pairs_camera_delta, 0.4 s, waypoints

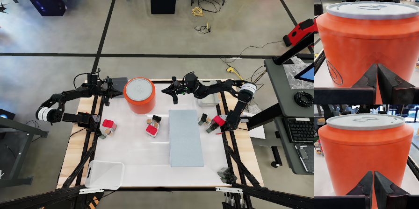R 41 -86 887, -98 8 19, 1 -91 42, 0. L -239 -73 894, 98 8 19, 1 90 -44, 0. Camera 925, -1 -42 -91

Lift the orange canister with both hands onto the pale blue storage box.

R: position x=-40 y=+7 z=-2 rotation rx=+0.3 ry=-0.1 rz=-0.3 | L: position x=+10 y=+3 z=-1 rotation rx=-0.3 ry=+0.4 rz=+0.7
